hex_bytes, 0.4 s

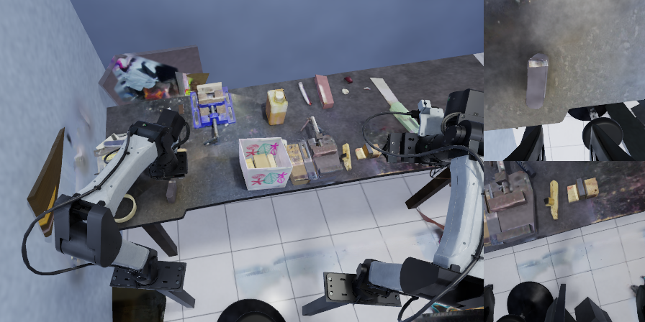R 403 616 391, 1 88 48, 100 3 -7, 98. L -201 788 417, 1 99 11, 99 -2 11, 33. Camera 927, 0 86 51, 100 0 0

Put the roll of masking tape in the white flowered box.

80080080080080080000075E5D88AC8417EB824AC7
